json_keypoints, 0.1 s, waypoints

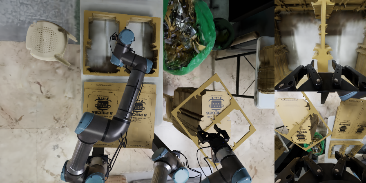R 374 -318 1181, 50 1 -87, -1 100 1, 88. L 888 95 831, 18 0 -98, 3 100 0, 70. Camera 604 196 2089, -5 -16 -99, 0 -99 16
{"right": {"points": [314.5, -319.9, 1284.8, 374.9, -372.2, 1180.4, 373.7, -264.7, 1181.2]}, "left": {"points": [866.4, 94.8, 949.0, 889.3, 139.7, 831.2, 887.1, 49.7, 830.9]}}

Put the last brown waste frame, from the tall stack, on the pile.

{"left": {"points": [865.5, 94.8, 976.9, 889.5, 139.6, 859.2, 886.9, 49.9, 858.8]}}
